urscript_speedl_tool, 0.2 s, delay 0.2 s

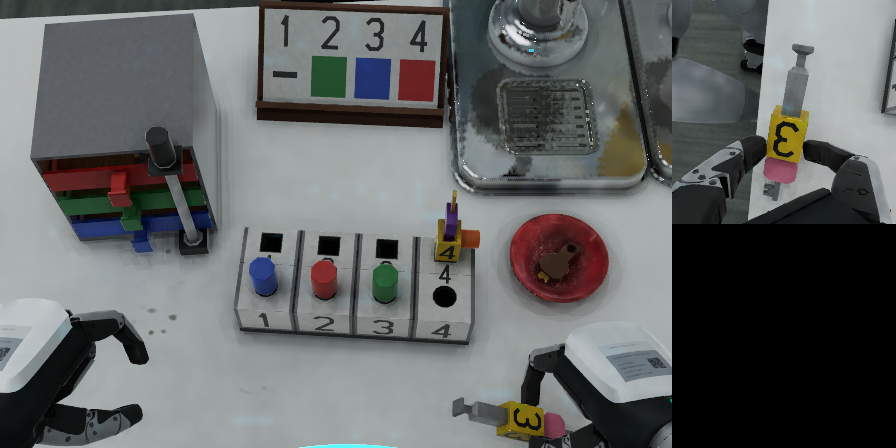R 156 777 224, -46 88 -11, -12 6 99, 28, tips 11 111 169, 7 160 176, -1 112 105, -22 117 102, -41 128 102. L -189 710 239, 70 72 2, 7 -9 99, 34, tips 13 108 163, 20 165 177, 17 111 102, 38 117 97, 57 126 94. Camera 843, -2 88 48, 100 3 0

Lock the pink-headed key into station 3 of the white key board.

speedl(in_tool([0.020, -0.026, -0.033, -0.17, 0.67, -0.12]), a=5) # right
rq_move(255) # right
set_thumb([0.000, 0.000, 0.000]) # right
set_index([0.000, 0.000, 0.000]) # right
set_middle([0.000, 0.000, 0.000]) # right
set_ring([0.000, 0.000, 0.000]) # right
set_little([0.000, 0.000, 0.000]) # right
speedl(in_tool([0.000, 0.000, 0.000, 0.00, 0.00, 0.00]), a=5) # left
rq_move(147) # left
set_thumb([0.000, 0.000, 0.000]) # left
set_index([0.000, 0.000, 0.000]) # left
set_middle([0.000, 0.000, 0.000]) # left
set_ring([0.000, 0.000, 0.000]) # left
set_little([0.000, 0.000, 0.000]) # left
